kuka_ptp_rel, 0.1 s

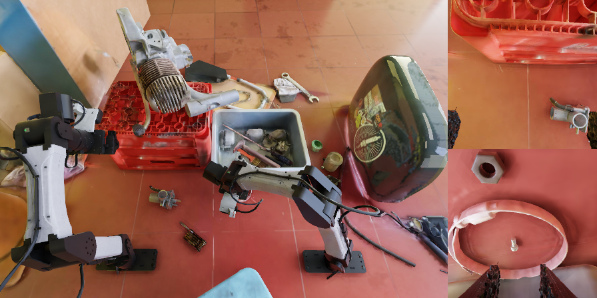R joints 60 119 87 -53 19 -104, 251 -26 43, 32 -10 -94, 30 96 0, 30. L joints 12 77 99 -84 7 10, 274 390 316, 48 -3 -88, 0 -100 3, 94. Camera -142 7 937, 54 2 -84, 1 -100 -1

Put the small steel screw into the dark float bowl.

R: PTP_REL {A1 -0.28, A2 0.50, A3 -0.64, A4 1.11, A5 0.06, A6 -0.42}
R: GRIP(29.4)
